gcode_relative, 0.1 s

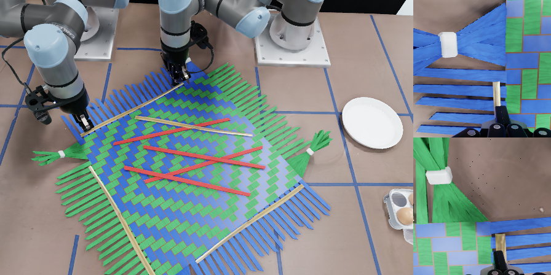R 405 -268 33, 3 0 -100, -83 -56 -2, 0. L 232 -27 33, 2 -2 -100, 82 57 1, 1. Camera 870 14 802, -50 6 -87, 1 100 6

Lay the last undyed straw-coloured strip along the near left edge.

T1 G91 G1 X-3.5 Y11.3 Z5.7 A0.1 B0.0 C-3.3 S27.4
T2 G91 G1 X12.3 Y15.0 Z6.1 A-0.4 B0.0 C-2.9 S27.0
